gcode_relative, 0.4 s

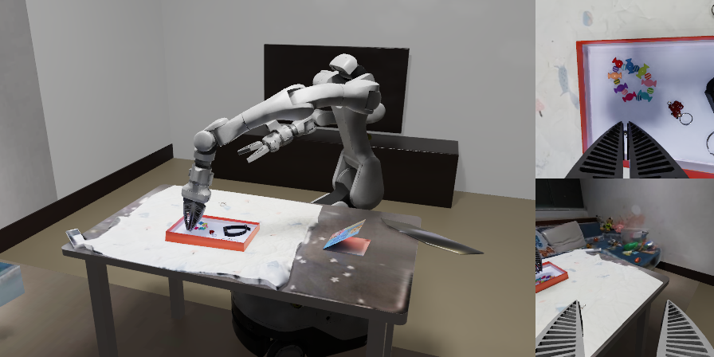R 354 -244 157, 93 4 -37, 3 -100 -1, 119. L 687 159 39, 23 -3 -97, -80 57 -20, 5. Camera 955 1754 808, -32 -88 -34, -94 34 0

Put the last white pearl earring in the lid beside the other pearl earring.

T2 G91 G1 X-1.0 Y0.3 Z-7.4 A-0.1 B0.1 C0.1 S0.0
